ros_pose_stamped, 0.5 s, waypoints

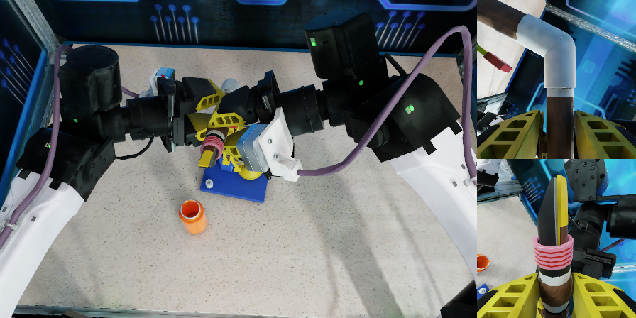R 276 64 395, -9 92 -38, 46 37 80, 28. L 336 69 359, 34 -91 -25, 46 -8 89, 29. Camera 34 34 826, 43 1 -90, 4 -100 1
right_pose: {position: {x: 0.2759, y: 0.0641, z: 0.3948}, orientation: {x: -0.173, y: -0.811, z: -0.532, w: 0.171}}
right_gripper: {position: 0.0276}
left_pose: {position: {x: 0.3358, y: 0.0690, z: 0.3590}, orientation: {x: 0.733, y: 0.297, z: -0.018, w: 0.612}}
left_gripper: {position: 0.0295}

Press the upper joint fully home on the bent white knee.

right_pose: {position: {x: 0.2894, y: 0.0569, z: 0.3803}, orientation: {x: -0.192, y: -0.809, z: -0.534, w: 0.154}}
right_gripper: {position: 0.0000}
left_pose: {position: {x: 0.3327, y: 0.0676, z: 0.3586}, orientation: {x: 0.737, y: 0.289, z: -0.023, w: 0.610}}
left_gripper: {position: 0.0000}
